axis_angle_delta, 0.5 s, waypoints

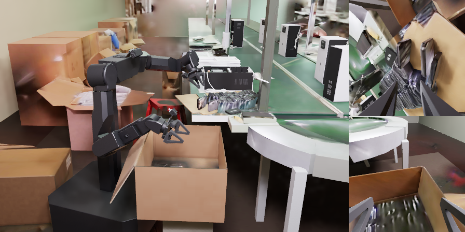R 460 -261 13, 94 3 -33, 3 -100 0, 99. L 409 190 141, 53 -13 -84, -80 27 -54, 34. Camera 902 -1604 631, -32 88 -34, 94 34 0

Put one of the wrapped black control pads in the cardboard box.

right position: 2.1 -6.4 0.8; rotation: -0.63 0.29 -0.72 0.9
left position: 7.7 -2.5 -2.7; rotation: 0.29 0.93 -0.24 33.8; gripper: 3.4
